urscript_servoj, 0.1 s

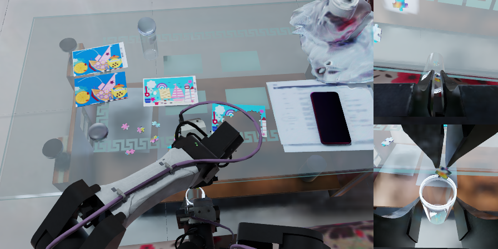R joints 75 131 41 67 71 21, 249 16 -38, 99 4 -13, 4 -100 2, 51. L joints -49 114 83 -45 -20 -54, 290 14 17, 41 6 -91, 13 -99 0, 10. Camera 12 49 794, 49 -3 -87, -7 -100 -1
servoj([1.3064, 2.2788, 0.7155, 1.1619, 1.2428, 0.3631]) # right
rq_move(106) # right
servoj([-0.8571, 1.9856, 1.4428, -0.7824, -0.3541, -0.9419]) # left
rq_move(225) # left

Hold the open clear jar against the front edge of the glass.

rq_move(139) # right
servoj([-0.8759, 1.9501, 1.4460, -0.8882, -0.2966, -0.9665]) # left
rq_move(226) # left
